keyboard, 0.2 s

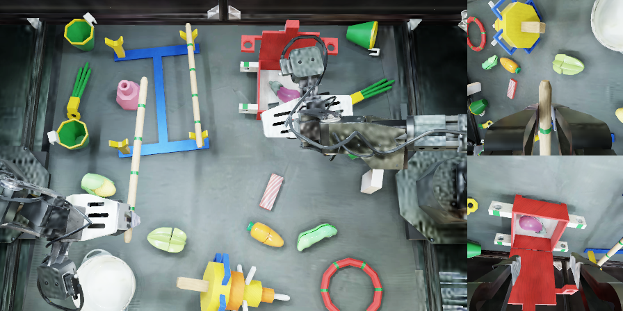R 112 747 291, -12 84 53, -98 -1 -20, 54. L -167 703 76, 48 88 -3, -88 48 5, 9. Camera 908, 0 97 26, 100 0 0

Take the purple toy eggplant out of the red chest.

R> d3 f5 s5 i1 q1 L> x9
